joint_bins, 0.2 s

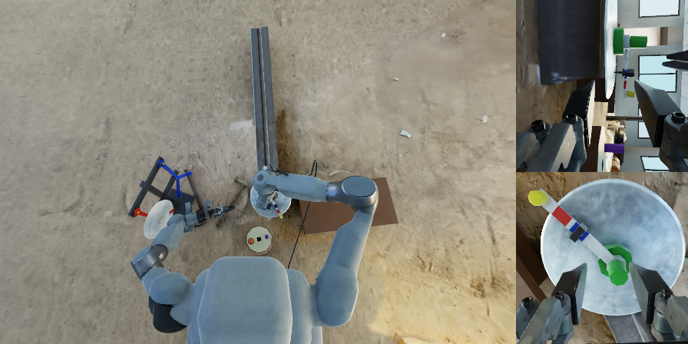R joints 19 65 -79 95 -15 -2 -72, 424 -70 255, 6 -9 -99, 31 95 -7, 39. L joints 44 -56 26 -37 -84 34 74, 401 122 151, 29 -95 -7, 0 -7 100, 33. Camera 79 -26 1516, 36 1 -93, 0 -100 -1

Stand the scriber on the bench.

135 135 124 119 137 128 130 121 128 128 128 128 128 128 128 85
